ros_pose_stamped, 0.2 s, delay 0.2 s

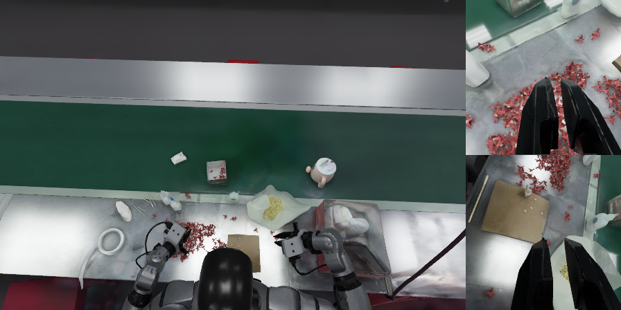R 178 -140 193, 10 74 -67, 89 24 39, 14. L 209 173 106, 71 -41 -57, -51 -86 -2, 9. Camera 17 -5 1030, 49 3 -87, 6 -100 0
right_pose: {position: {x: 0.1776, y: -0.1405, z: 0.1934}, orientation: {x: -0.496, y: -0.766, z: -0.369, w: 0.176}}
right_gripper: {position: 0.0140}
left_pose: {position: {x: 0.2094, y: 0.1729, z: 0.1062}, orientation: {x: 0.853, y: -0.240, z: 0.450, w: 0.113}}
left_gripper: {position: 0.0088}

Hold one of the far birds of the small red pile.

right_pose: {position: {x: 0.1816, y: -0.0948, z: 0.1516}, orientation: {x: -0.303, y: -0.900, z: -0.248, w: 0.192}}
right_gripper: {position: 0.0128}
left_pose: {position: {x: 0.1980, y: 0.1322, z: 0.0831}, orientation: {x: 0.871, y: -0.311, z: 0.361, w: 0.120}}
